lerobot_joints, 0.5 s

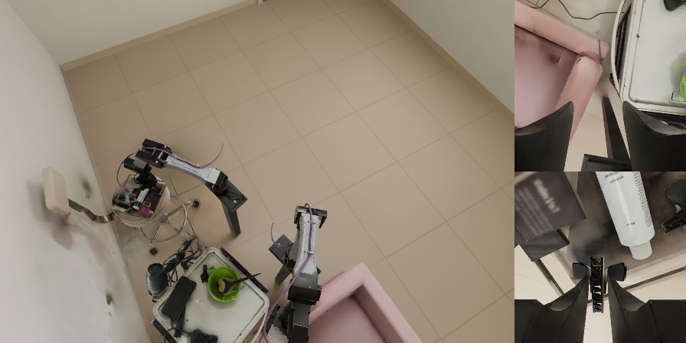R joints -63 166 105 -24 -18 -68, 225 -630 -236, 32 6 -95, 11 -99 -3, 19. L joints 35 64 71 -59 16 17, 236 350 245, 64 11 -76, 20 -98 3, 48. Camera 246 259 1342, -30 -30 -91, -71 70 0
{"right_j1.pos": -63.3, "right_j2.pos": 166.0, "right_j3.pos": 105.5, "right_j4.pos": -24.1, "right_j5.pos": -18.3, "right_j6.pos": -68.4, "right_grip.pos": 21, "left_j1.pos": 34.9, "left_j2.pos": 64.4, "left_j3.pos": 71.1, "left_j4.pos": -58.9, "left_j5.pos": 15.7, "left_j6.pos": 17.1, "left_grip.pos": 55}

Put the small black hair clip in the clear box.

{"right_j1.pos": -63.4, "right_j2.pos": 169.2, "right_j3.pos": 106.4, "right_j4.pos": -23.7, "right_j5.pos": -20.8, "right_j6.pos": -68.9, "right_grip.pos": 0, "left_j1.pos": 34.9, "left_j2.pos": 64.4, "left_j3.pos": 71.1, "left_j4.pos": -58.9, "left_j5.pos": 15.7, "left_j6.pos": 17.1, "left_grip.pos": 56}
